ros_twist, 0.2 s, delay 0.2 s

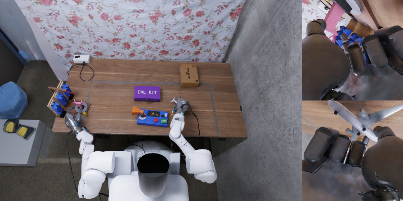R 536 -216 60, 36 -5 -93, -72 62 -31, 14, tips -53 -152 226, -54 -174 228, -21 -142 134, -1 -145 130, 17 -145 120. L 466 542 80, 85 -12 -50, 14 99 0, 41, tips -80 142 216, -79 195 217, -35 150 115, -16 152 116, 7 158 114. Camera -142 16 1306, 49 -2 -87, 0 -100 2

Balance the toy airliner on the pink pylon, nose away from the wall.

right_twist: {linear: {x: 0.010, y: 0.038, z: 0.026}, angular: {x: 0.40, y: 0.23, z: 0.12}}
right_gripper: {position: 0.000}
right_thumb: {thumb_x: 0.000, thumb_y: 0.000, thumb_z: 0.000}
right_index: {index_x: 0.000, index_y: 0.000, index_z: 0.000}
right_middle: {middle_x: 0.000, middle_y: 0.000, middle_z: 0.000}
right_ring: {ring_x: 0.000, ring_y: 0.000, ring_z: 0.000}
right_little: {little_x: 0.000, little_y: 0.000, little_z: 0.000}
left_twist: {linear: {x: -0.061, y: -0.068, z: 0.125}, angular: {x: 0.35, y: 0.12, z: -0.09}}
left_gripper: {position: 0.044}
left_thumb: {thumb_x: 0.000, thumb_y: 0.000, thumb_z: 0.000}
left_index: {index_x: 0.000, index_y: 0.000, index_z: 0.000}
left_middle: {middle_x: 0.000, middle_y: 0.000, middle_z: 0.000}
left_ring: {ring_x: 0.000, ring_y: 0.000, ring_z: 0.000}
left_little: {little_x: 0.000, little_y: 0.000, little_z: 0.000}
